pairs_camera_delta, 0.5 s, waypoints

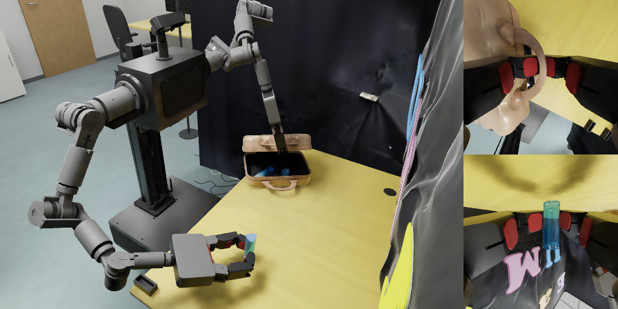R 80 353 1086, 91 9 40, -30 -54 79, 4. L 226 -8 1367, 29 86 42, -9 46 -88, 2. Camera 978, 0 -83 -56

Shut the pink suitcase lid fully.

R: position x=-4 y=+11 z=-4 rotation rx=+1.2 ry=+0.9 rz=-0.2 grip=-4 | L: position x=+0 y=+29 z=+1 rotation rx=+1.7 ry=-0.2 rz=-0.2 grip=-1
